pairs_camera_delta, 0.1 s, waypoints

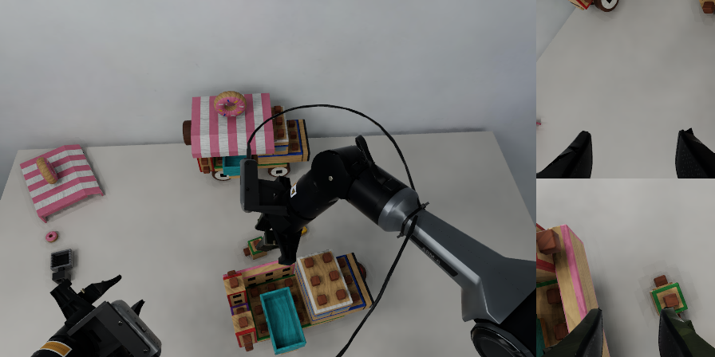R -7 97 681, -46 49 74, -4 -84 54, 30. L -216 176 608, 22 -30 93, 63 77 10, 45. Camera 800, 0 -54 -84

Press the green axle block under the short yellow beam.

R: position x=+5 y=-17 z=+8 rotation rx=-1.1 ry=+6.0 rz=+6.0 grip=+3 | L: position x=+0 y=+0 z=+0 rotation rx=-0.1 ry=+0.2 rz=+0.5 grip=+1
